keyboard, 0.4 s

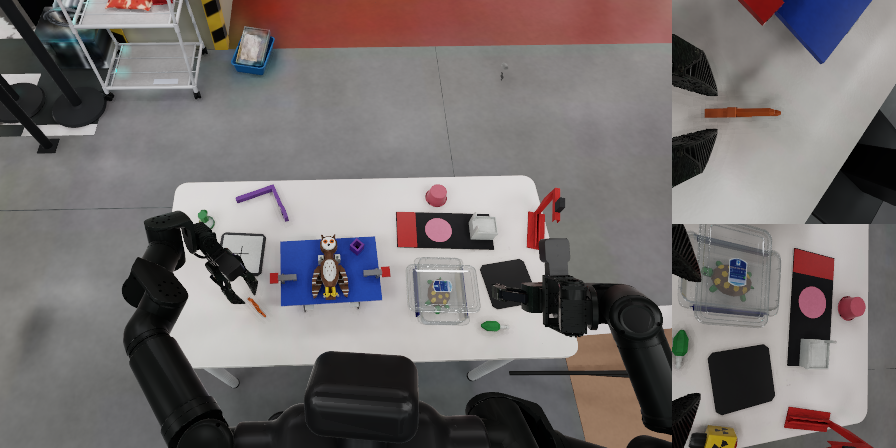R 431 1017 356, -1 87 48, 100 0 3, 95. L -246 1248 401, 35 87 -35, -72 1 -69, 33. Camera 1280, 0 89 45, 100 -1 0

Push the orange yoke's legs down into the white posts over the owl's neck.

L> d5 f10 s4 x1
